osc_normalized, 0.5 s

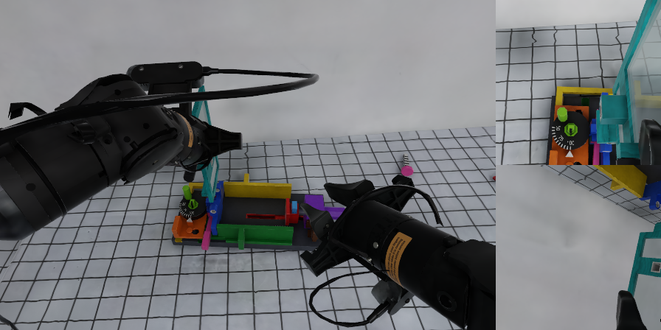R 257 -45 257, 79 37 -50, -53 81 -25, 33. L 358 121 272, 69 -6 -72, -5 -100 3, 7. Camera 24 39 577, 69 2 -72, -1 -100 -4

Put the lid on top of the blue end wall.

[-0.003, 0.000, 0.000, 0.000, 0.000, 0.000, 0.33, 0.002, -0.004, -0.001, -0.004, -0.002, -0.006, 1.00]
